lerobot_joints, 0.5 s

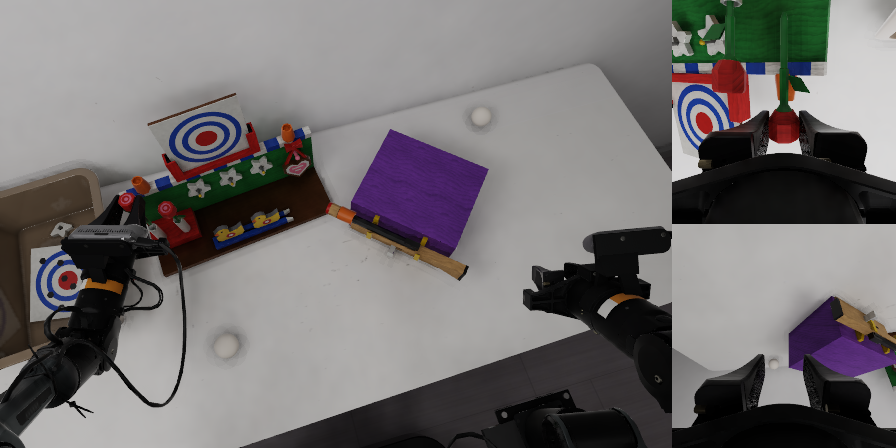R joints -12 42 -30 0 45 0, 200 -341 199, 58 -14 -80, 21 98 -2, 38. L joints -1 113 -47 18 -55 -10, 492 212 174, 94 -30 -14, 30 95 0, 25. Camera 130 -7 767, 37 -11 -92, -30 -96 0
{"right_j1.pos": -12.2, "right_j2.pos": 41.7, "right_j3.pos": -29.9, "right_j4.pos": -0.4, "right_j5.pos": 44.9, "right_j6.pos": -0.1, "right_grip.pos": 38, "left_j1.pos": -1.4, "left_j2.pos": 113.3, "left_j3.pos": -46.7, "left_j4.pos": 17.9, "left_j5.pos": -55.2, "left_j6.pos": -10.1, "left_grip.pos": 25}

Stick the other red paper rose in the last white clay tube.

{"right_j1.pos": -12.2, "right_j2.pos": 41.7, "right_j3.pos": -29.9, "right_j4.pos": -0.4, "right_j5.pos": 44.9, "right_j6.pos": -0.1, "right_grip.pos": 38, "left_j1.pos": -1.4, "left_j2.pos": 114.3, "left_j3.pos": -46.5, "left_j4.pos": 17.5, "left_j5.pos": -56.4, "left_j6.pos": -9.4, "left_grip.pos": 19}
